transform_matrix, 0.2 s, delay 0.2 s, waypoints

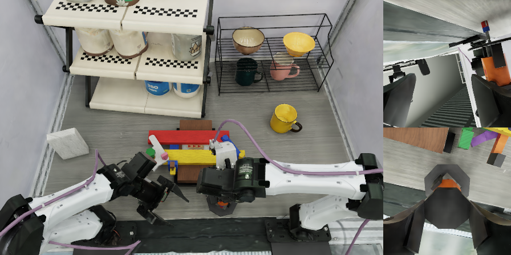R 90 -70 143, 49 11 -86, 23 -97 0, 58. L 49 75 86, -21 -65 -73, 81 -54 24, 80. Camera -193 21 953, 53 0 -85, -2 -100 -1
right matrix: 0.841 0.225 0.491 0.090 0.195 -0.974 0.113 -0.070 0.504 0.001 -0.864 0.143; gripper: 0.058
left matrix: 0.545 0.810 -0.215 0.049 0.539 -0.535 -0.650 0.075 -0.642 0.238 -0.729 0.086; gripper: 0.080

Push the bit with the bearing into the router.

right matrix: 0.842 0.221 0.493 0.090 0.185 -0.975 0.123 -0.072 0.508 -0.012 -0.862 0.148; gripper: 0.018
left matrix: 0.546 0.812 -0.207 0.048 0.540 -0.530 -0.654 0.074 -0.641 0.245 -0.728 0.086
